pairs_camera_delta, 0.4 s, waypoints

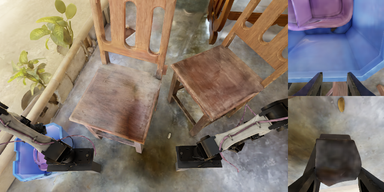R 487 296 999, -18 57 80, 73 62 -28, 49. L -607 246 1029, 1 45 89, -26 -86 44, 29. Camera 1367, 0 -47 -88

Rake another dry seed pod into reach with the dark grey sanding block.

R: position x=-9 y=+52 z=+58 rotation rx=+0.9 ry=-0.2 rz=-3.0 grip=-5 | L: position x=-9 y=-5 z=-5 rotation rx=+0.5 ry=-1.9 rz=+0.4 grip=+1
